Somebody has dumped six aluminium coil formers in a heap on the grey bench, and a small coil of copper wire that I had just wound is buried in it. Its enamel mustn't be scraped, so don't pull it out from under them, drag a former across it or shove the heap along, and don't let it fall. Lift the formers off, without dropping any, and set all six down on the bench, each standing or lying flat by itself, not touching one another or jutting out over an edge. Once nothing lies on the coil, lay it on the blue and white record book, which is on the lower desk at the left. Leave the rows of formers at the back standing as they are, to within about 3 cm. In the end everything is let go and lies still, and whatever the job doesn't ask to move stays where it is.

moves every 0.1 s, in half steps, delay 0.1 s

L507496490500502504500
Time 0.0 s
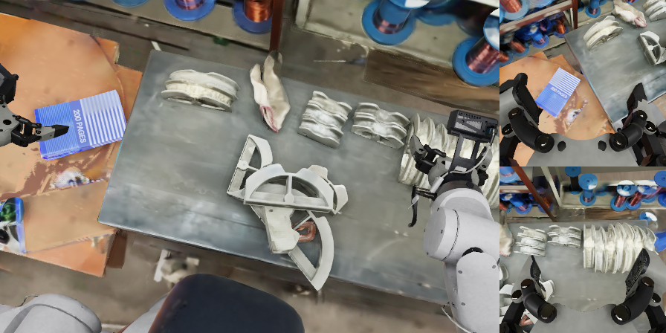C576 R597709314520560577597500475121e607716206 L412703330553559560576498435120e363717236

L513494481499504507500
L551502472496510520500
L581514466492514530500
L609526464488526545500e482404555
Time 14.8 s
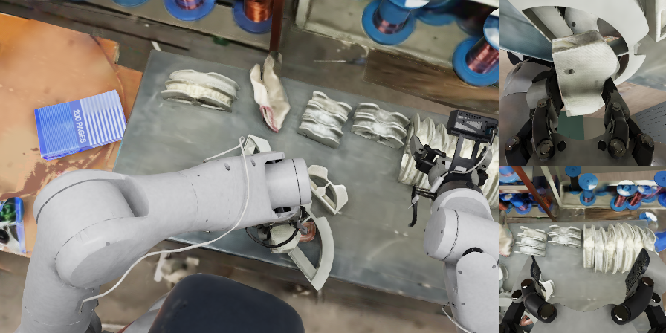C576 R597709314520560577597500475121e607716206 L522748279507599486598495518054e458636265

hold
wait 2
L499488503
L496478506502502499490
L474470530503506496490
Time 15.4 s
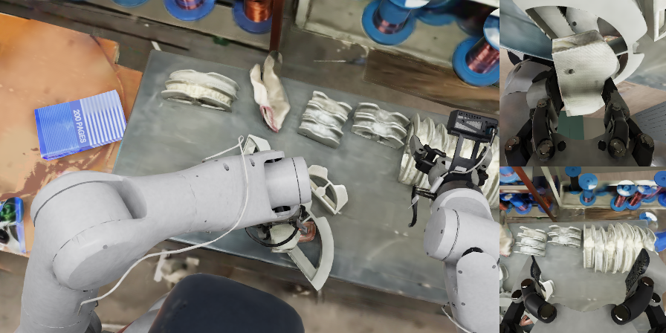C576 R597709314520560577597500475121e607716206 L521746280507599486598495518054e456635265

L454468548504510494490e457480498
L430482572506512493490e444484508
L415496586508516494490
L408512592507516492490
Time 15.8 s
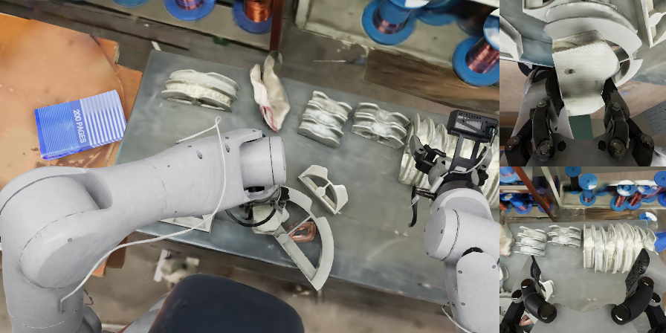C576 R597709314520560577597500475121e607716206 L506742296511599490599489504054e445633268

L410522586505518491490
L408536583506520493490
L413544583507520492490
L418558576507518492490
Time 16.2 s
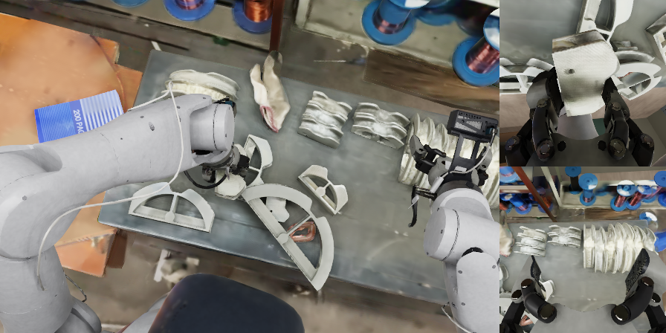C576 R597709314520560577597500475121e607716206 L491748311516599493598484489054e434637275

L422568574506516495490
L438572556505512496490e467550547
L455572541503508496490e474550543
L478562519
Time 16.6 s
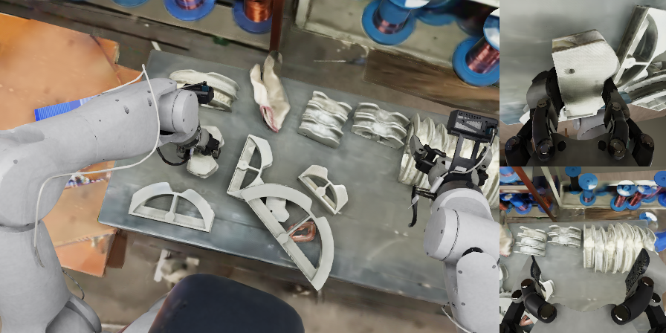C576 R597709314520560577597500475121e607716206 L478761323519598496596481478054e428644282

L489550510502502499490
L497534504
L498524501
L501518502
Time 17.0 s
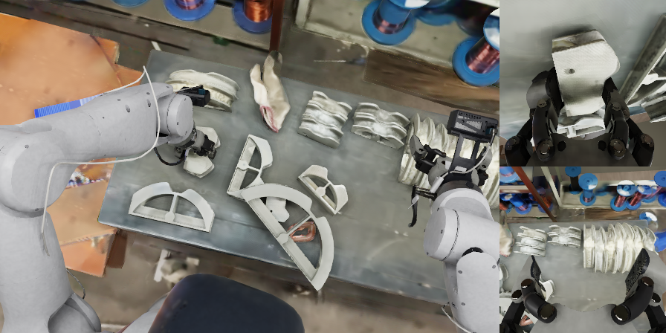C576 R597709314520560577597500475121e607716206 L477769324519598497596481478054e427649286

L503514501
L503508501
hold
hold
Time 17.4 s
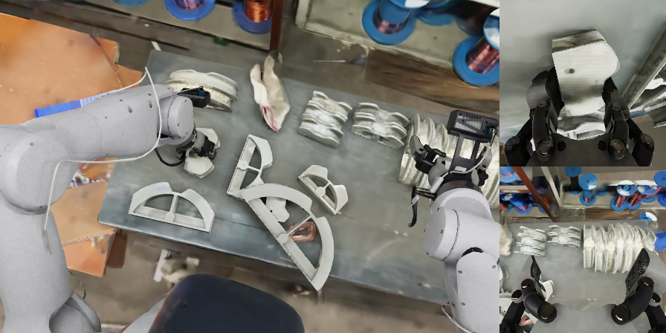C576 R597709314520560577597500475121e607716206 L477770325519598497596481478054e428650287

hold
L502500499500502500515
L501500497500502500515
L499500498500500500512
hold
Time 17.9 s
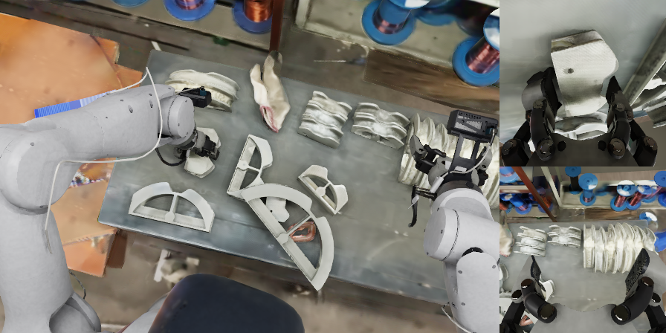C576 R597709314520560577597500475121e607716206 L477770325519598497595480477067e428650287

hold
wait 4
R494496492496498495500 L498488501
R489494481494494492500 L496476502
R468498469484486479475 L484448508504514498500
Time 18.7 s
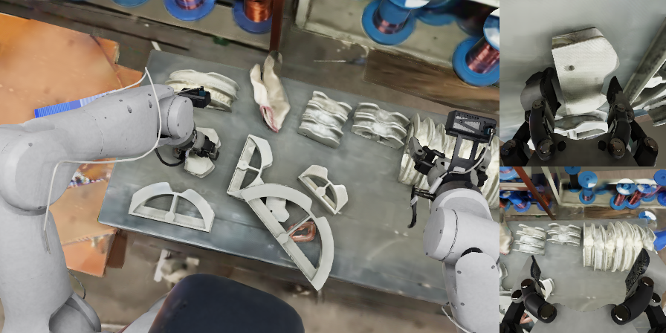C576 R595708313520561576597497476121e607713206 L477768324519598496595481477067e426648285

R451510457475478470475e520434491 L470426512507528497500
R445512462470472465460e525402486 L450420526516546492500
R459512464469474462472 L435426531521562492500
R456514468466468461460 L438432527518552496500
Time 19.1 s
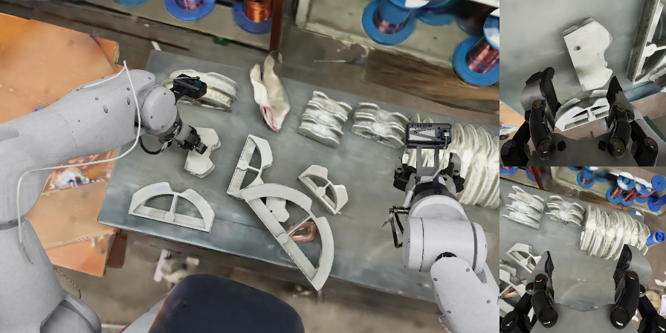C576 R583713304522574564595469502069e609697205 L466752328523597499578481441067e417642279

R449518466463462460472 L454432524515542495500e439486469
R448520469462458461460 L478450515512526497500e455494479
R446520470460452461473 L495466509507510497500
R447522472462448465485 L503482501
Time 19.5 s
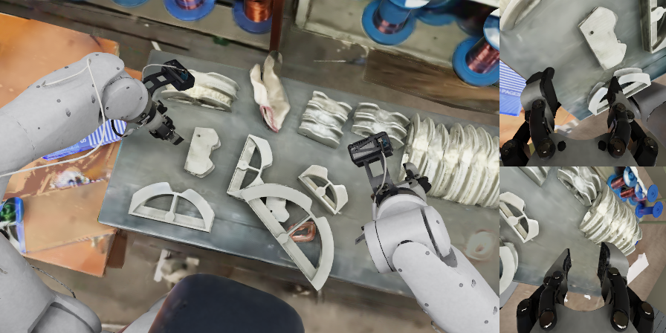C576 R573718298524583550580454538026e608681208 L461744331524597501567484428067e410639275

R447522472461446468500 L500494500
R445526473460442472500e467440529
R446526474464440475500
R443530473467436480500
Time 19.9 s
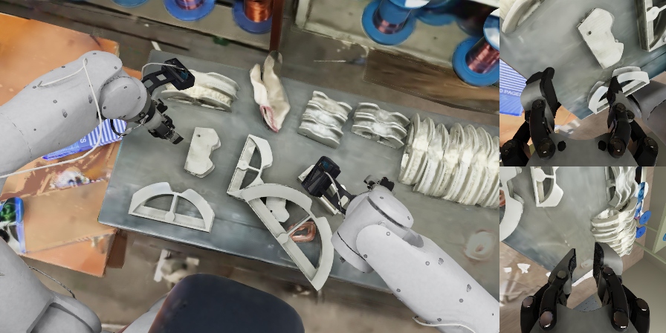C576 R560725291523591535538459583023e601669214 L461743331525597502567484428067e409639274

R441534473466434485500
R438540472471432489500e475472518
R437542470474432492500e476470515
R437542465479430492500
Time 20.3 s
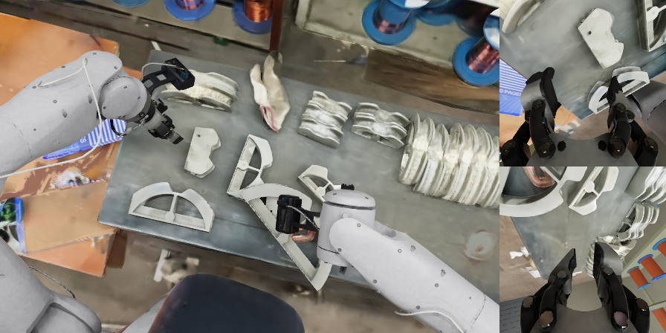C576 R547733285515596525489476597023e598667219 L461743331525597502567484427067e409639274

R429546467481428498500
R427558466485430500500
R425564467487434501500e492528530
R445554473490456502500e484496518
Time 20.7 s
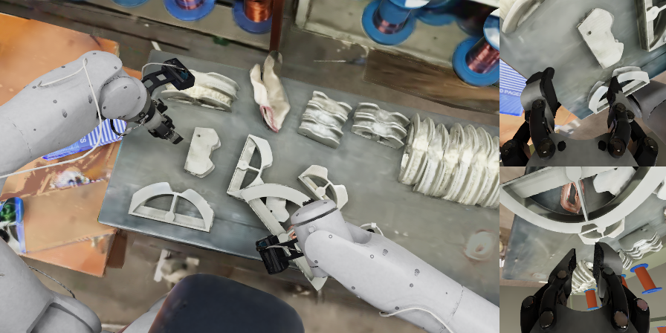C576 R534742280504598521448484584023e596669223 L461743331525597502567484427067e409639274

R473540484496476500500
R492524497499488498500
R496516497497492499500e489480501
R500506500e493484499
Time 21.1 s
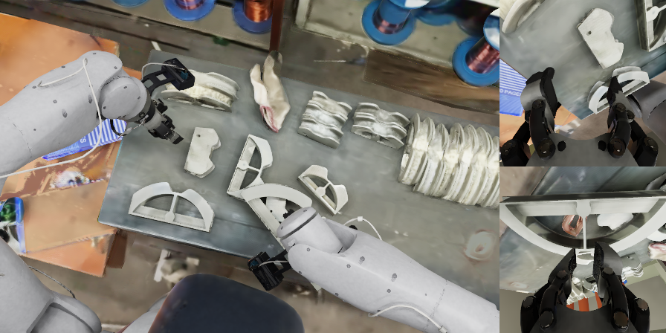C576 R530748278501598519438486577023e594667225 L461743331525597502567484427067e409639274

R503500501
hold
hold
hold
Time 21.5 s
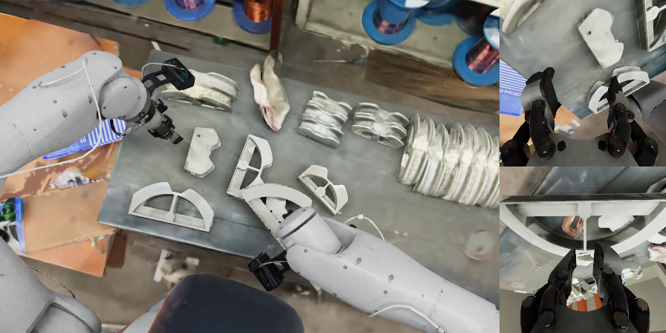C576 R530749279502598519438486577023e593667225 L461743331525597502567484427067e409639274

R501508502502500499500
R503516505
R503534507504500498500
R505548511505502496500e487502515
R505554506e483498517
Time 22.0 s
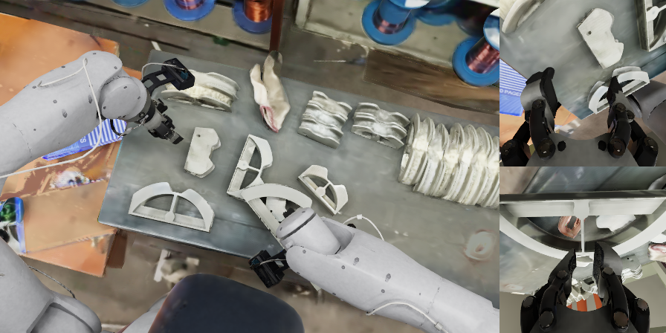C576 R531755281503597522438484577023e592668227 L461743331525597502567484427067e409639274

R505550506
R503536507
R501526502
R499512503500500500477e484476503
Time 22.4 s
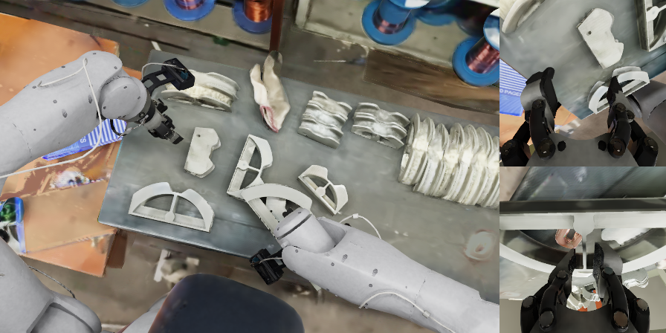C576 R532761282504597522438485577023e590669229 L461743331525597502567484427067e409639274

R500504500500500500477e480464500
R505496502503500496488
R502496504
R499498503
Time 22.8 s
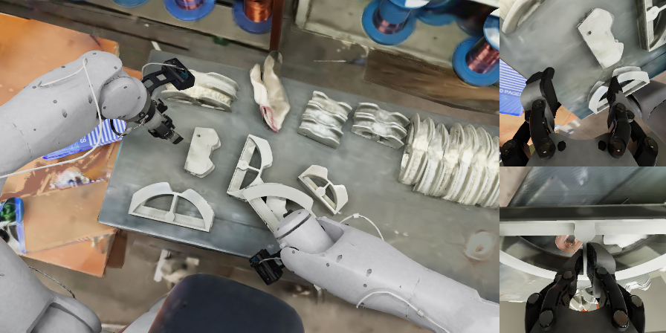C576 R531763281504597522438485577005e589666230 L461743331525597502567484427067e409639274

R502498504
R502498504
R501498502
hold
R499490503
R499484503
R500472500
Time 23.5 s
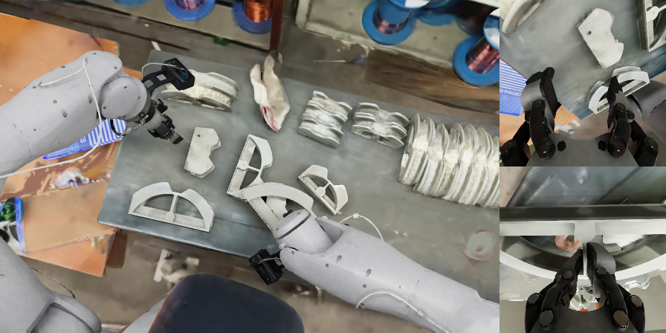C576 R531761282505597523438485577005e588664229 L461743331525597502567484427067e409639274

R500462500e487454482
R498466501e481450482
R501476502
R502492499
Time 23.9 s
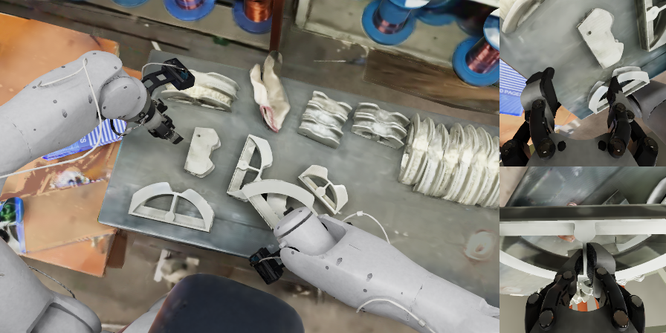C576 R532755282505597523438485577005e586658227 L461743331525597502567484427067e409639274

hold
hold
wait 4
R504488498498498501496
R507478497
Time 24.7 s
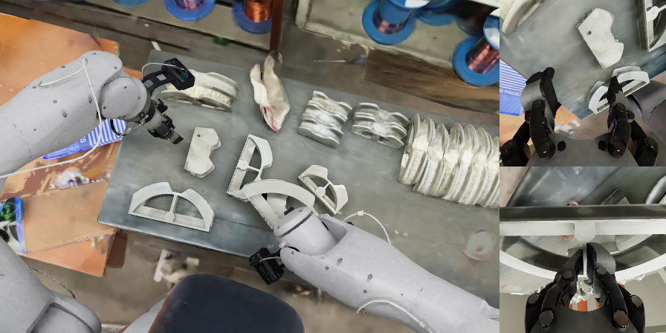C576 R532754281505598521437486577005e588657224 L461743331525597502567484427067e409639274

R540468497498494501496
R570468489496490500496e540488439
R592480488494492501496e520458429
R600486487493490499496
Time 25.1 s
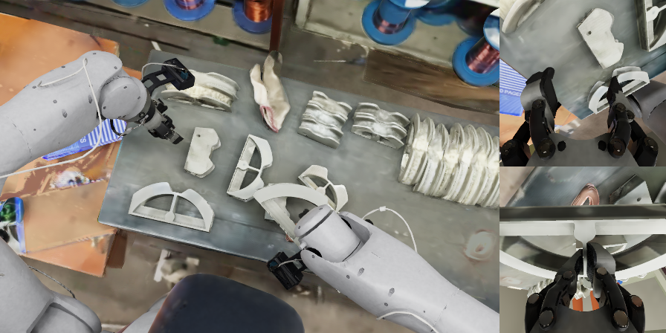C576 R543750279502598518432488572005e592655217 L461743331525597502567484427067e409639274

R610494484492488497496
R610498484490488498496e523492445
R617508481487486500496e516492453
R627512483487482500496
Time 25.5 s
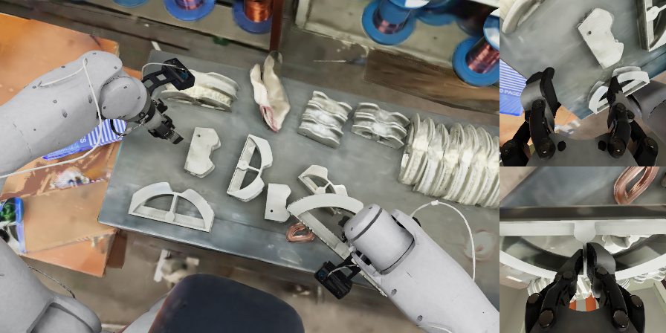C576 R564750275502599510422495563005e595651206 L461743331525597502567484427067e409639274

R634522479487482500496
R633530478487482501496e499494489
R617542481489488501496e502504504
R602550483490492498496
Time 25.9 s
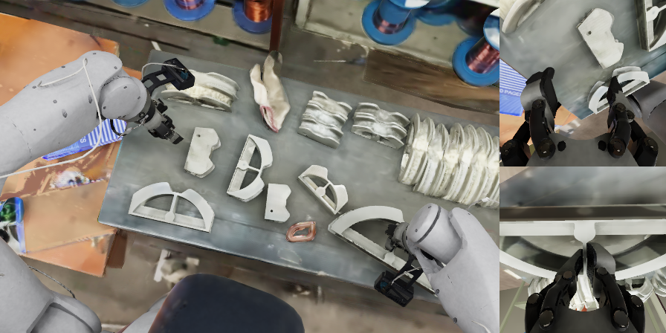C576 R590756271501600502414499551005e596652203 L461743331525597502567484427067e409639274

R560552487494494501496
R533552491496498500496
R510540498
R504528498
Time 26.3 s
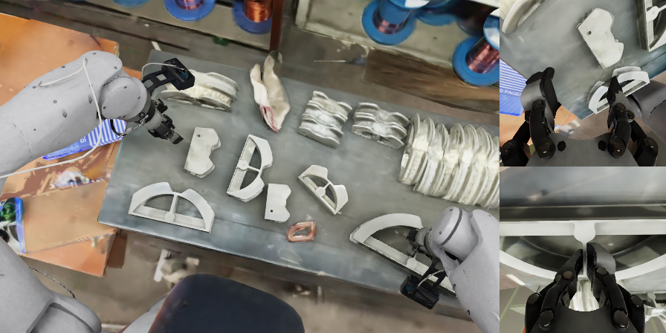C576 R598766269501600499412501548005e598655206 L461743331525597502567484427067e409639274

R500518500
R501514502
R500510500
R499508498
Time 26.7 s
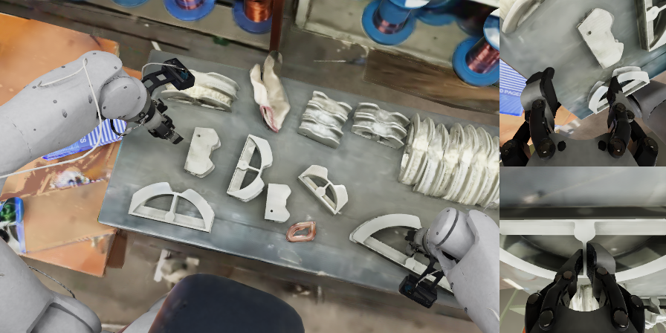C576 R598768270501600499412501548005e598657207 L461743331525597502567484427067e409639274

R498506496
R498506496
R500506496
R500506496
R498506496
R498506496
R500506496499500503515
R500506496499500503515
R500504496498500501511
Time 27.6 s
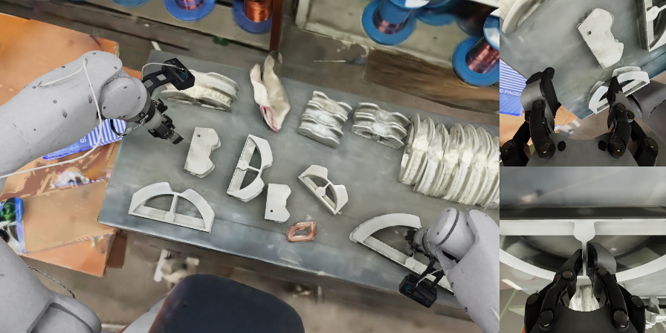C576 R598768270500600499412501548016e599657207 L461743331525597502567484427067e409639274

hold
hold
hold
R500488500
R500474500
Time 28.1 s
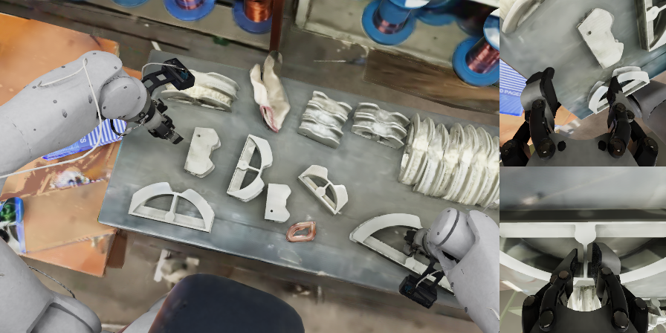C576 R598768269500600498412501548018e598656206 L461743331525597502567484427067e409639274

R486448513506514504500
R471430522510528507500
R444442541516548515517
R426462554520564519517
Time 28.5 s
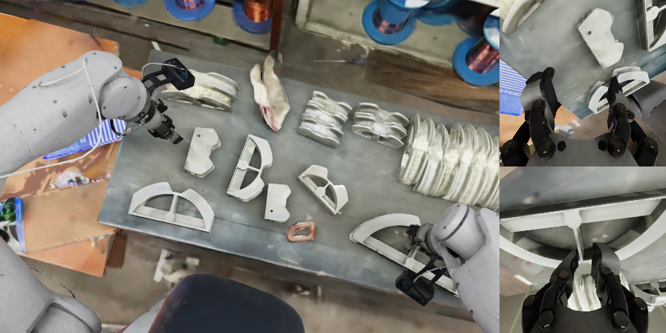C576 R591756276495600507430491571028e599655202 L461743331525597502567484427067e409639274

R426480550516566521527
R432488543511562524519e506510504
R442494536505554520528e487488519
R454496530501550513519
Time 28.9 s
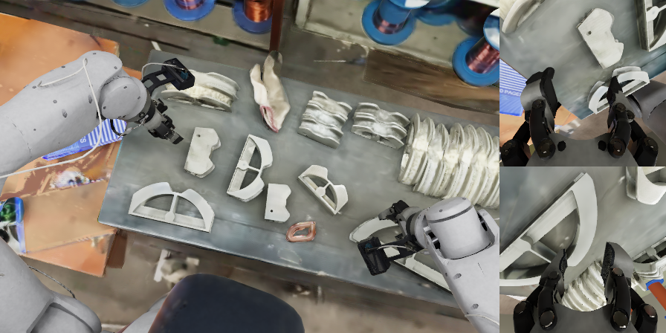C576 R580754284486597518466478592057e600657203 L461743331525597502567484427067e409639274

R457496527498546510527
R455498527493546510519e454464544
R454498530492548506511e438456556
R462496531490550502500
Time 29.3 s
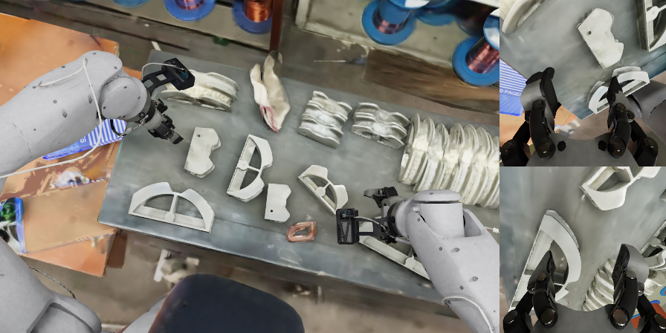C576 R570753290484597520504480598085e592652211 L461743331525597502567484427067e409639274

R456498534485552500500
R453500537483554497500
R446504541481556493500
R444506541481556491500
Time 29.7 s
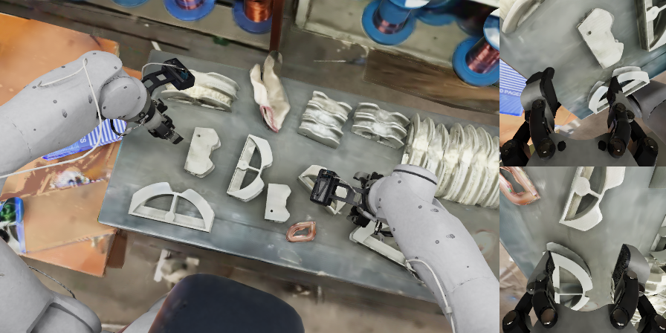C576 R560753297490599514545492589085e577647224 L461743331525597502567484427067e409639274

R443516542482550491500e427524571
R441524543484544490500e443540567
R457528527489528494500
R475528514495512498500
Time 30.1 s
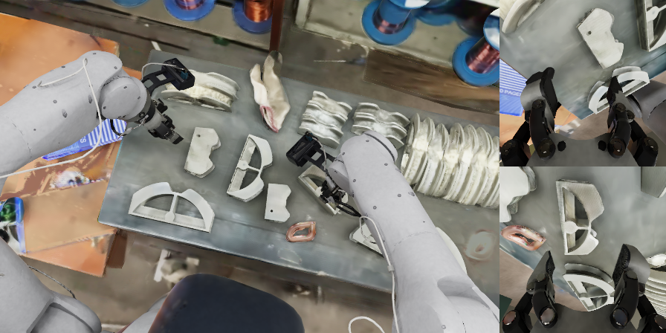C576 R550757305499600504571497570085e565651236 L461743331525597502567484427067e409639274

R493516503497506499500
R497504499
hold
hold
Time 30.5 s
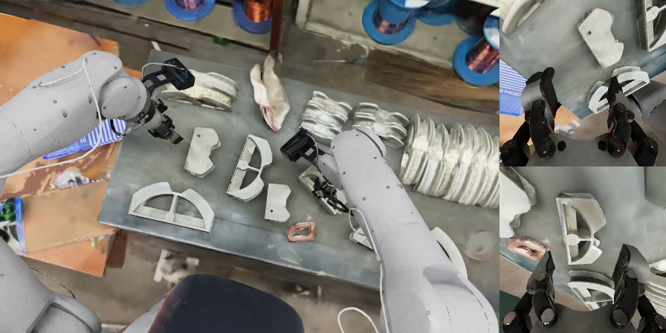C576 R549759305499600504572498569085e563653238 L461743331525597502567484427067e409639274

R499506498499502498500
R499512498496502497500
R498530496494500496500
R499544498494500496500
R501550497
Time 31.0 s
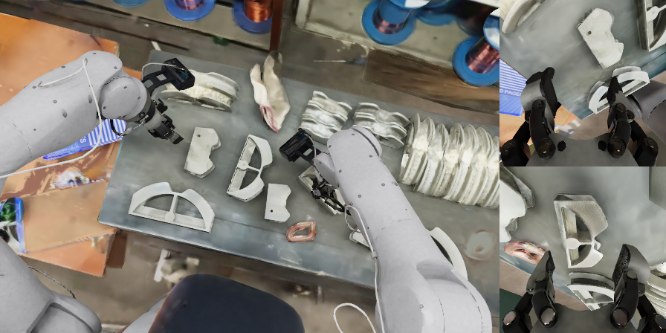C576 R549765305502600501573498568085e562656241 L461743331525597502567484427067e409639274

R501548497
R501534497
R501522497e508518507
R501510502500500500460e509512505
